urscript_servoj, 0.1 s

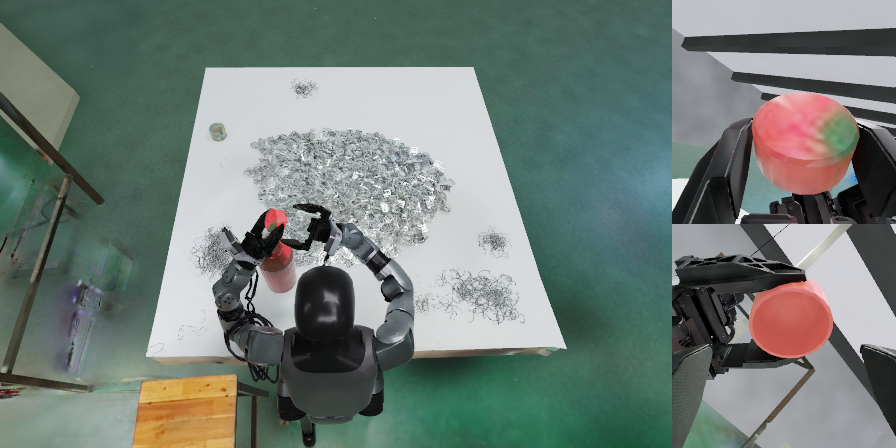R joints -74 -22 37 14 29 -42 27, 257 96 374, -12 83 55, 66 -35 67, 81. L joints -35 35 36 -40 -103 38 1, 250 127 403, 54 -56 63, -83 -48 28, 53. Camera -153 3 1126, 48 -1 -88, 1 -100 2
servoj([-1.2864, -0.3860, 0.6377, 0.2513, 0.4994, -0.7314, 0.4747]) # right
rq_move(2) # right
servoj([-0.6182, 0.6187, 0.6216, -0.7019, -1.7964, 0.6611, 0.0218]) # left
rq_move(89) # left

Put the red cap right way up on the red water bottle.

servoj([-1.1689, -0.4804, 0.6782, 0.1688, 0.6493, -0.6979, 0.5844]) # right
rq_move(0) # right
servoj([-0.5256, 0.7311, 0.7123, -0.7187, -1.8347, 0.7252, 0.0523]) # left
rq_move(217) # left
